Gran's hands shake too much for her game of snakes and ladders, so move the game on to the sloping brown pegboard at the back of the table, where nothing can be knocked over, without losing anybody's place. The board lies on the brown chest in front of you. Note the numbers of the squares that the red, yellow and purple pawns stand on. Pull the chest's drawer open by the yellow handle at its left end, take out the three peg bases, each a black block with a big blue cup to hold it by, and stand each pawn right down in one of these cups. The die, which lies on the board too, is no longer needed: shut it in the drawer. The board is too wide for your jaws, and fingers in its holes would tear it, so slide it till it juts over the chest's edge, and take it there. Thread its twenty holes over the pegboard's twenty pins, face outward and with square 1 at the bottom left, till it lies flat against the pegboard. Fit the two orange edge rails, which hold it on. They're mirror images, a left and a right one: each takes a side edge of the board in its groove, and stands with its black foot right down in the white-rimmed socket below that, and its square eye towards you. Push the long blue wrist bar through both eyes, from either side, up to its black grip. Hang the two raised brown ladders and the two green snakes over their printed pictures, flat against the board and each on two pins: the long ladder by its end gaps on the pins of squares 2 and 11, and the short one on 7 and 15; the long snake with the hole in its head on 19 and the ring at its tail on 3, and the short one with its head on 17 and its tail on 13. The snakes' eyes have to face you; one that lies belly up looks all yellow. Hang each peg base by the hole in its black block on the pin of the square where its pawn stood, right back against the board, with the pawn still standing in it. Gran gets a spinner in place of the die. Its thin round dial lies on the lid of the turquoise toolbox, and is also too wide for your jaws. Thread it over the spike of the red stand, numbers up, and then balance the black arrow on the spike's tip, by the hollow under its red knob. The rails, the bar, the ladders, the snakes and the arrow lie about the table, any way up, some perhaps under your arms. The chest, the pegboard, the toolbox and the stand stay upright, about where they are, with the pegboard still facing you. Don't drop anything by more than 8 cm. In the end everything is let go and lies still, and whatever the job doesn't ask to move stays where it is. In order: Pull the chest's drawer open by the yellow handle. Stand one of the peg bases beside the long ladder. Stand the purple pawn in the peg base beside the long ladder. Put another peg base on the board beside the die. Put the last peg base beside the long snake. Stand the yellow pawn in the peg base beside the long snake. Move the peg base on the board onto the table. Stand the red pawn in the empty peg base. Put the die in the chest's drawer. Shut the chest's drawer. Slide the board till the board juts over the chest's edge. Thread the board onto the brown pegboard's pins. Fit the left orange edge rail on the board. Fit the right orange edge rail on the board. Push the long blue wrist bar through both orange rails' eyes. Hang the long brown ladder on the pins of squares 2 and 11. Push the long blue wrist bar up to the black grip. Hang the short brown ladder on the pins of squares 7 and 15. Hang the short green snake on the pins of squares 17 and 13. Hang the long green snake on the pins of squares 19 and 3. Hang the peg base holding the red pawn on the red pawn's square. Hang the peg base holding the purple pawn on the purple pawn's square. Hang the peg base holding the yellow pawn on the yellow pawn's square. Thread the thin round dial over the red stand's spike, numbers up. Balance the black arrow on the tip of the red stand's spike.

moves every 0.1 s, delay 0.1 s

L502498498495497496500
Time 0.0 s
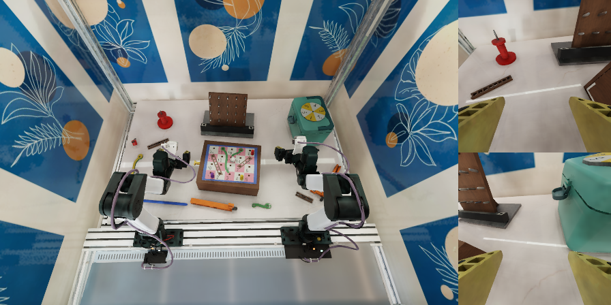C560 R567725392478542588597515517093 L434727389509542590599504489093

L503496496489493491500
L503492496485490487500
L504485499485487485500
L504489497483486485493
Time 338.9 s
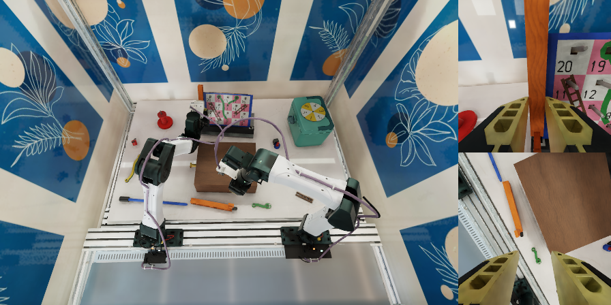C560 R506700335475595516543496590045 L463709439507520598600500492022

L505503499
L503503499
L501503500
hold
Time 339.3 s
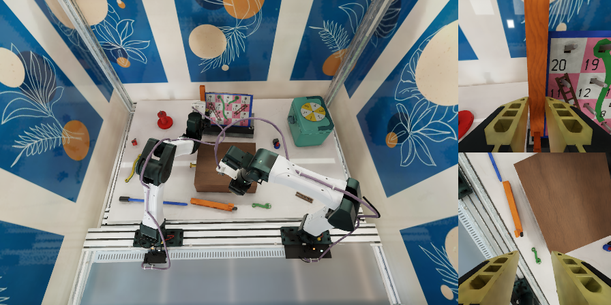C560 R506700335475595516543496590045 L465709438509520597600500491022

hold
hold
hold
hold
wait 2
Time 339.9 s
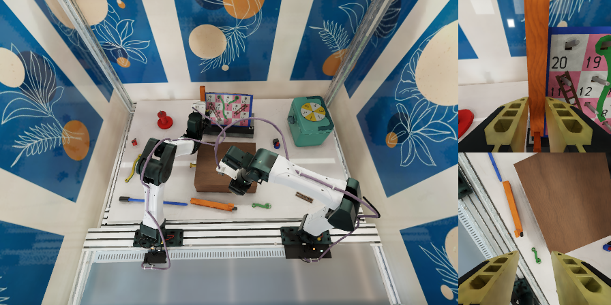C560 R506700335475595516543496590045 L465710438508521597600500492022

L499498501
L499498501
L499500500
L499502499
L499504498501499500490
L499506497
L498505497
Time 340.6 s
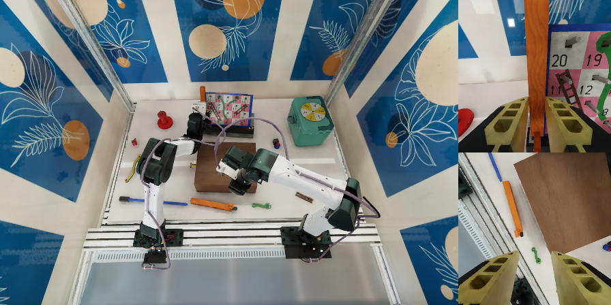C560 R506700335475595516543496590045 L465711438507521597600500492022

L499503497
L499503497
L499503497
L499503497
L499503497
L499503497
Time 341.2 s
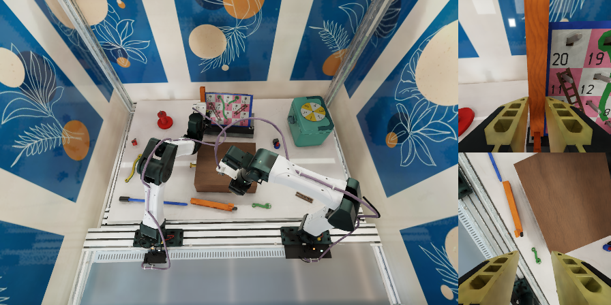C560 R506700335475595516543496590045 L465711438507521597600500493022

L499503497
L499502498
L499503498
L500503499
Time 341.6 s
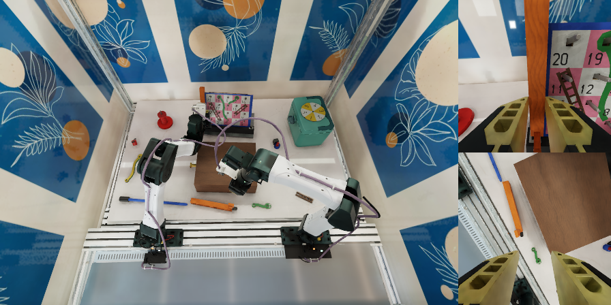C560 R506700335475595516543496590045 L465711438507519598600500493022

L500503499
L500503499
L500503499
L500503499
L500503499
L500503499
L499503499
L500505498
L500508498
L500510498
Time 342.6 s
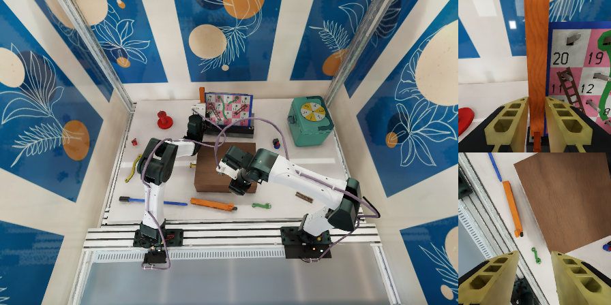C560 R506700335475595516543496590045 L464711437507519598600500493022

L500508498
L500504499
L500501499
hold
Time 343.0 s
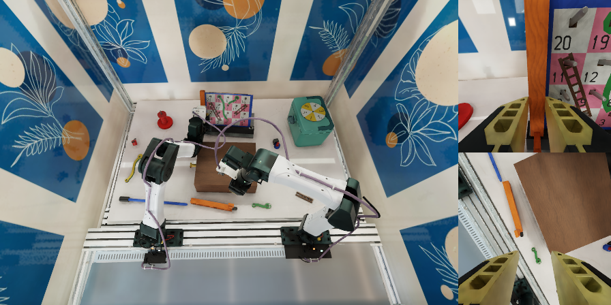C560 R506700335475595516543496590045 L464715436507521598600500493022

hold
hold
hold
L500501500500500500514
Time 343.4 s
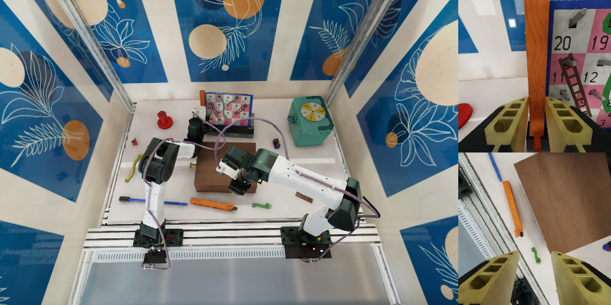C560 R506700335475595516543496590045 L464715436507520598600500493022

L500501500500500500512
L500501500499500500510
hold
hold
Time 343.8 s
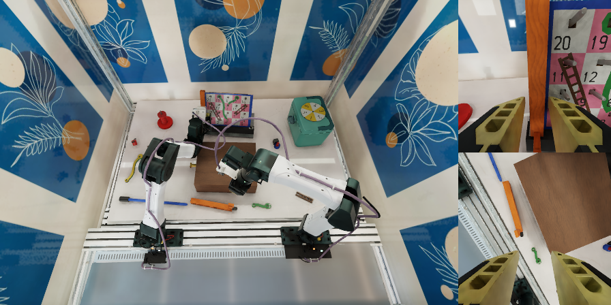C560 R506700335475595516543496590045 L464715436507520598600500493032

hold
L500492500501500500500
L500483500503500499500
L499477488
L498471476
L495460469502499498500
L492444471503498496500
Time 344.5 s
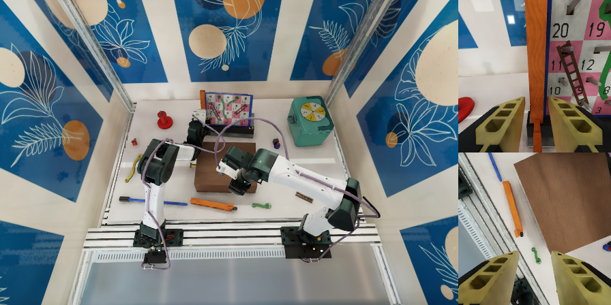C560 R506700335475595516543496590045 L464717431508523597600501492032

L485443473501494493500
L479455471495491492500
L474475468489489491500
L472490464484488490500
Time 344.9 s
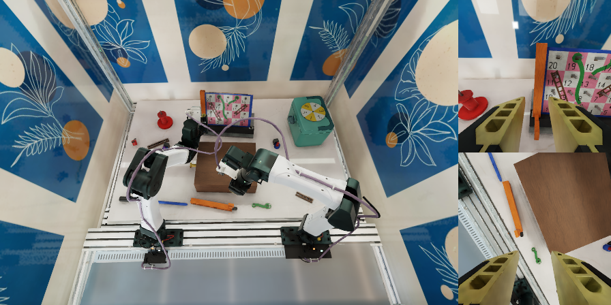C560 R506700335475595516543496590045 L461701423505520598600493496032

L468499461482486489500
L466503458480485488500
L472503468485488491500
L471505467484488491500
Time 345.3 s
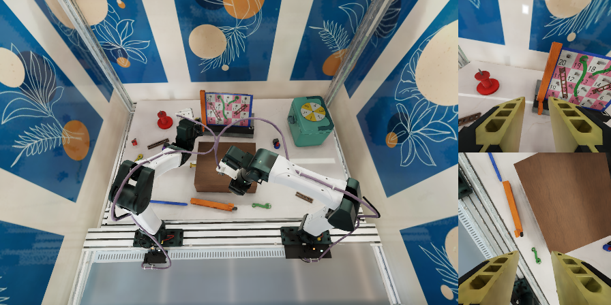C560 R506700335475595516543496590045 L455699414499532595598483506032

L468508464483486490500
L471506469485488492500
L468503466485487491500
L466505463484486490500
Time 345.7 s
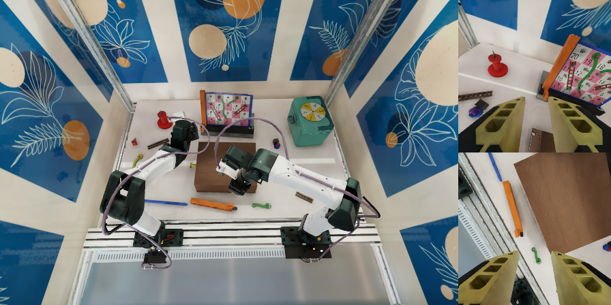C560 R506700335475595516543496590045 L450701406495545589595475518032

L472504469487489492500
L471504465486488491500
L471507461483488489500
L476506466486491492500
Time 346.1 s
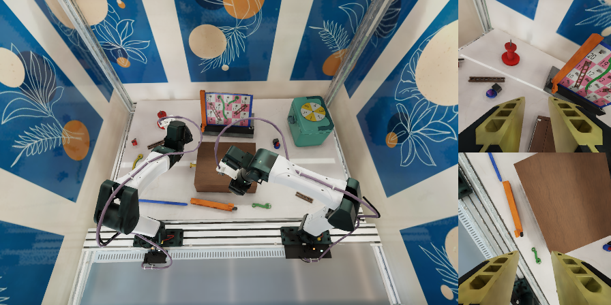C560 R506700335475595516543496590045 L441702398489557581589469534032

L476504463485490490500
L476504460484490488500
L480502467487492490500
L478501465486490489505
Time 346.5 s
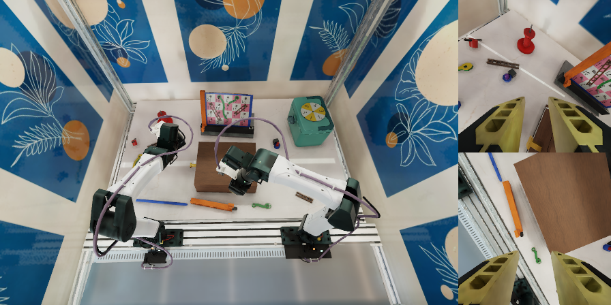C560 R506700335475595516543496590045 L434706389486569571581466548032

L479501461485490487505
L482498468488492490500
R489508493498496497500 L483494468489492490500
R478516486497492495500 L485494469489492489500
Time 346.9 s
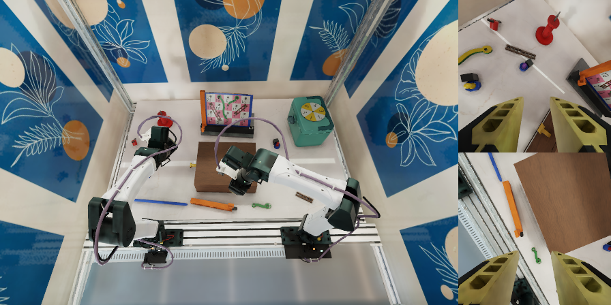C560 R506700334475595516543496590045 L427710381486579560572466561037

R473521484496490493500 L483493469489492489500
R468525485495490493500 L482493467489491489500
R466523487496490494500 L484493465488491488500
R467520488496490496500 L485493466489492488500
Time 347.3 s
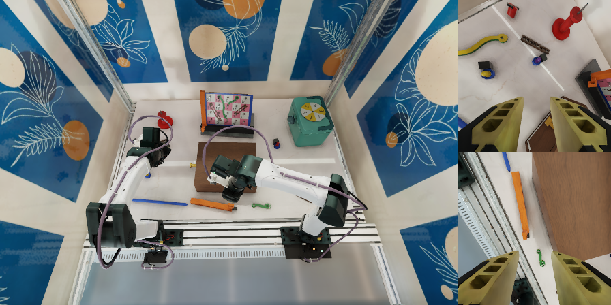C560 R501706329481598511535496594045 L422712375488585551564467570037

R468525488496491496500 L485494464488492488500
R469530489496491497500 L485495462488492487500
R471530491496492498500 L488494465488493488500
R473532495497494501500 L487495461487492487500
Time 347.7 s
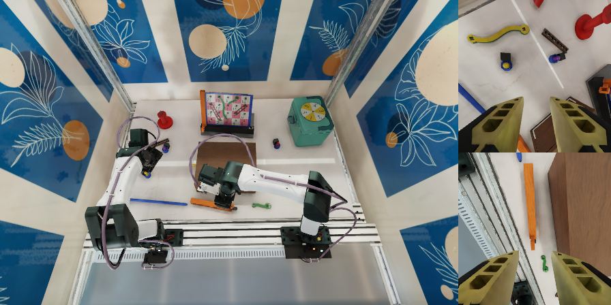C560 R493716324489599505525498597045 L413714366492592539550471581037

R475532498498496503500 L485496458485491486500
R480525500499497503500 L491496465488494488500
R486531499498498502500 L491499463486495487500
R489535499 L491502460484495485500
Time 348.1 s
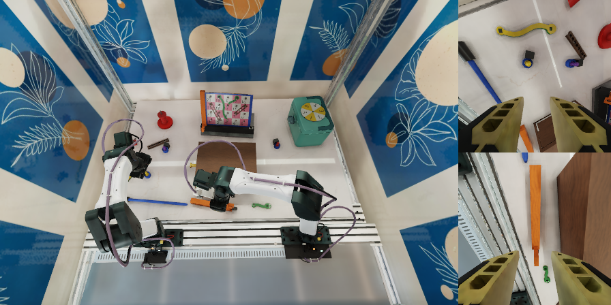C560 R488723324488599504522498598045 L406715357497596529536475590037

R490530499 L493500466487496488500
R490522499 L493501463486496487500
R490513500 L493501461485495485500
R492511499 L496499466487496486500
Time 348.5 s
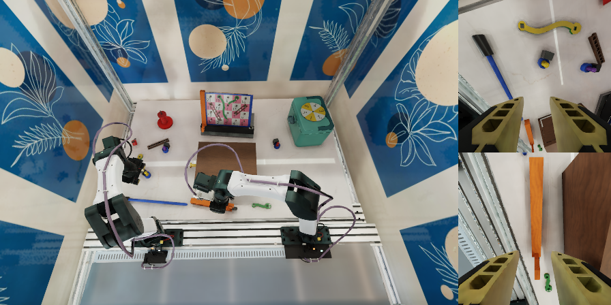C560 R488728323488599504522499598045 L401718350502598519527481594037

R494511498 L494501464486495486500
R495511498 L495501462486495484500
R496511498 L497499467488496486500
R496511498 L500504469489497487500
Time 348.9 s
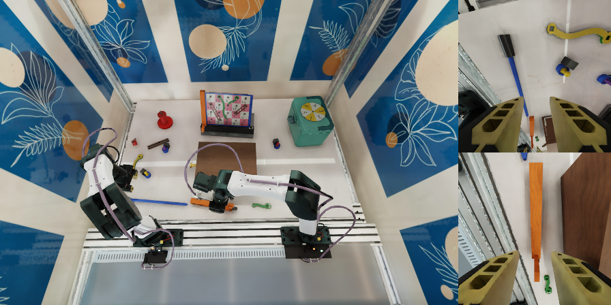C560 R487728324487599504522499598045 L393723341512599507513492599037

R497510498 L505505475492500488500
R497509498 L506508476492499488500
R498508499 L507507478492499489500
R498508499 L511507482494501491500
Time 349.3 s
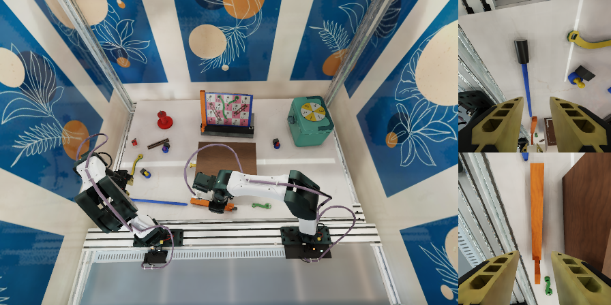C560 R486729324487599504521499598045 L390727336518598501508497600037

R498508499 L513507485496502492500
R498508499 L513507486497502493500
R498508499 L511506488497501494500
R498507499 L511506490497501494500
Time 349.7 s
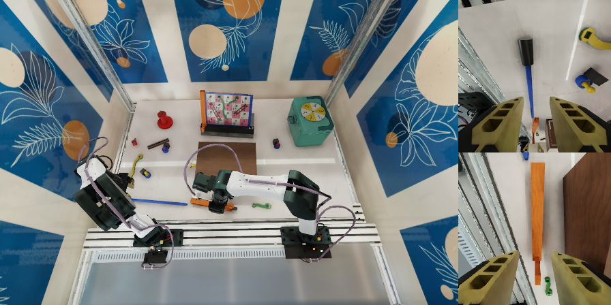C560 R486729323487599503521499598045 L390730335520598499509499600037

R499504499 L510506490497501494500
L511506490497501494500
L511503490497501494500
L511500490498501494500
